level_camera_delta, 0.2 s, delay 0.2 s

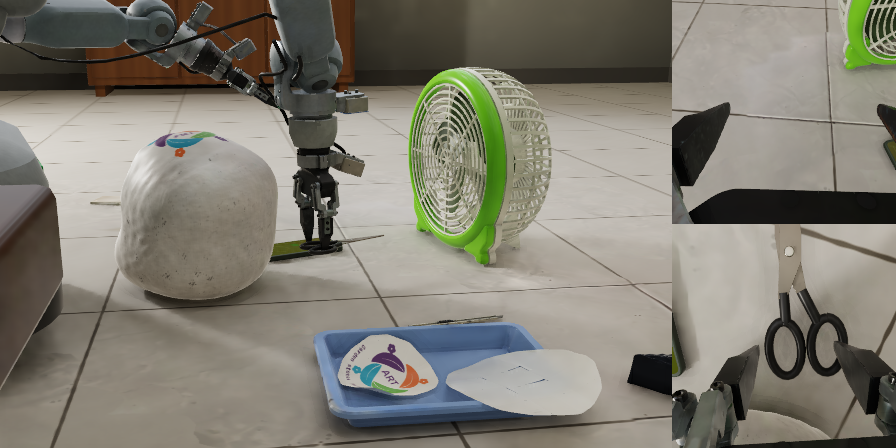R -31 360 1237, 2 100 1, 46 0 -89, 57. L -118 182 1626, 81 56 17, 21 -1 -98, 101. Camera 424, 0 26 97, 100 0 0

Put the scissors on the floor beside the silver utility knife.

R513493466500502500487
